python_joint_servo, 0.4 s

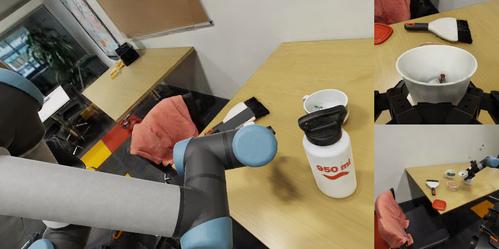R joints -239 -59 106 -123 -47 -112, 541 -307 149, 49 50 -71, 74 -68 4, 76. Camera 199 -628 655, 45 69 -56, 47 -72 -51
arm.servo_j([-4.165, -1.029, 1.845, -2.152, -0.824, -1.959])
arm.gripper.move(0.076)

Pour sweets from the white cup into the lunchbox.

arm.servo_j([-4.319, -0.966, 1.951, -1.944, -0.619, -2.306])
